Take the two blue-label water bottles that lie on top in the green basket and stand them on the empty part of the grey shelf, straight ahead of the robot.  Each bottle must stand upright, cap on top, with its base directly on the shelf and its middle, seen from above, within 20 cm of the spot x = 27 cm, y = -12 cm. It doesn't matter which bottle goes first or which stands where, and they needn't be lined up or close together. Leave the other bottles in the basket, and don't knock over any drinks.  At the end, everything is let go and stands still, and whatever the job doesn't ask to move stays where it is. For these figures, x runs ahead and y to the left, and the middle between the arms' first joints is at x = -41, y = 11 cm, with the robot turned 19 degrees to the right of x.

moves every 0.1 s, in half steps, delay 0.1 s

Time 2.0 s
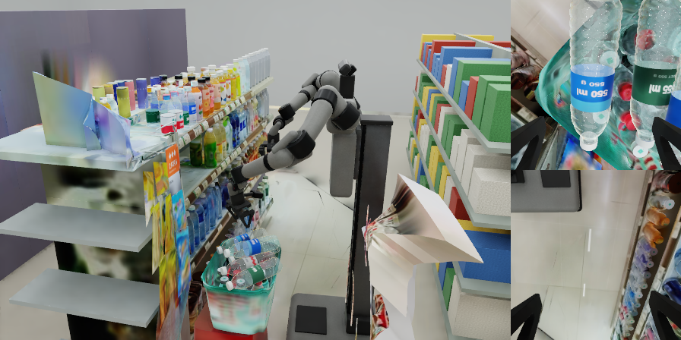C519 R521675762503600498401503515090e579588811 L484709668516599507550498414089e536610623

R504504501 L488508504502506500500
R504502501 L489506508502506500500
L488506504
R504502501 L488506504
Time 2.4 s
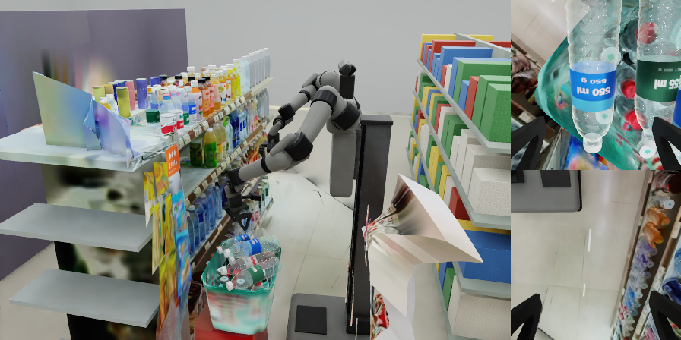C519 R521675762503600498401503515090e579588811 L483712668517598507547498412089e535612624

R504502501 L490508503502502502500
R504502499 L490504503
R502502500 L493500505
L495496505
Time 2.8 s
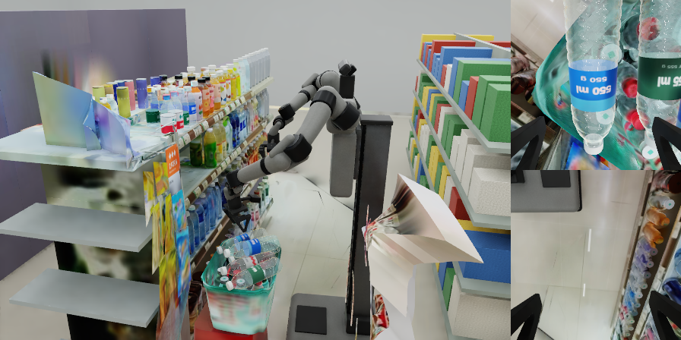C519 R521675762503600498401503515090e579588811 L482713668517598507546498411089e534614625

L493496505
L495496505
L495496505
L495496505
L495496505
L495496505
L494496503
L494496501
L496498501
